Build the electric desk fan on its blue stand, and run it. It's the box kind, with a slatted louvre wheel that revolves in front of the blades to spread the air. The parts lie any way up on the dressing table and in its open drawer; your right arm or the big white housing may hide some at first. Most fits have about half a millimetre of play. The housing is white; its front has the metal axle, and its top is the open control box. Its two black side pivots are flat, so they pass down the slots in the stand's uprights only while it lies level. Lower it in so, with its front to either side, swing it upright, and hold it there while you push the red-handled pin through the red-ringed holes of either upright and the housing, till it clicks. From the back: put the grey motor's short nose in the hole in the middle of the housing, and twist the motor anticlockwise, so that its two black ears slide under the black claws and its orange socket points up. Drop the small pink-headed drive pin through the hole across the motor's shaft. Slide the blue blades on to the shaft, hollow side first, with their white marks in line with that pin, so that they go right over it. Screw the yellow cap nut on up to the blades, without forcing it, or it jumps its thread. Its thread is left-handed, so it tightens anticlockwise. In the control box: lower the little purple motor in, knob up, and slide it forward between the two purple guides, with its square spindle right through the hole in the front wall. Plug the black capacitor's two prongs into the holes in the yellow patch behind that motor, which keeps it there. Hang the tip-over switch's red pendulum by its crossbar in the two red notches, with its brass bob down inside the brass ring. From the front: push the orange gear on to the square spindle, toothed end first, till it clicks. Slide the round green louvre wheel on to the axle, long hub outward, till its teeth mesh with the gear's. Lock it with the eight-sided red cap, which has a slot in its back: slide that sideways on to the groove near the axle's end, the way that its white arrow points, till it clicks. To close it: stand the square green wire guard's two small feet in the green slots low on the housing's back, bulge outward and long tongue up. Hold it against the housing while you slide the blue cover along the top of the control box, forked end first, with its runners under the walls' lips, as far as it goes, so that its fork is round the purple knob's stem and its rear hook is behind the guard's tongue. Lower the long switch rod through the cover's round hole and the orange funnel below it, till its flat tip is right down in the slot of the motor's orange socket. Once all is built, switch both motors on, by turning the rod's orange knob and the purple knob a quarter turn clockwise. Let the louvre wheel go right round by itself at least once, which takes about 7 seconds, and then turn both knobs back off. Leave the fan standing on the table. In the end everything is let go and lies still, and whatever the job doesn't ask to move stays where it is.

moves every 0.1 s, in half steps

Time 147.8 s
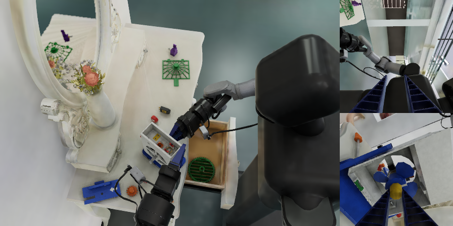C560 R493759360436503424474405518024e597720411 L506689330534500594500400500036e517657224

hold
hold
R500502500513498516490
R500502498525498530490
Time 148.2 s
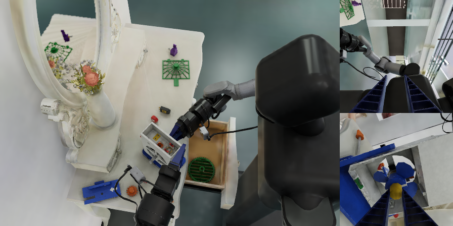C560 R493759360436503423483402511024e597720410 L506689330534500594500400500036e517657224

R500502500528500534490
R500502500528500534490
R500502500515500518490
hold
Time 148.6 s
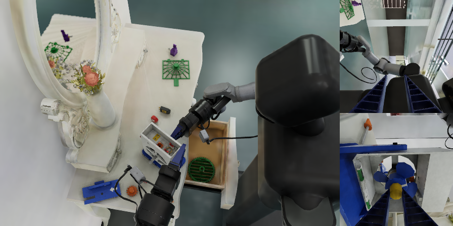C560 R493759360436502424500400496024e597722407 L506689330534500594500400500036e517657224

hold
hold
R500502500500500500518
R500502500500500500518
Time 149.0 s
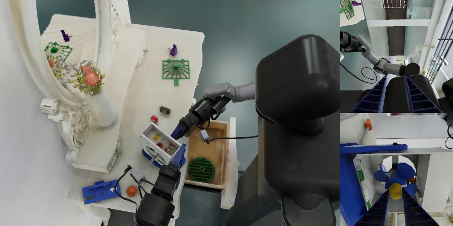C560 R493759360436503424500400496033e597722407 L506689330534500594500400500036e517657224

R500500500500500500514
hold
hold
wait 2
R513500518
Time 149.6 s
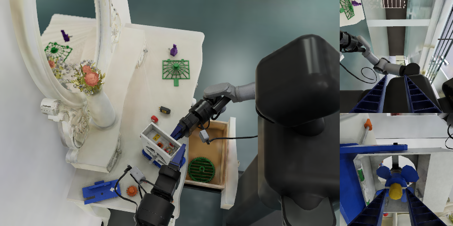C560 R493759361436502423501400497040e597721408 L506689330534500594500400500036e517657224

R524498535
R523502555
R517500566
R510502573
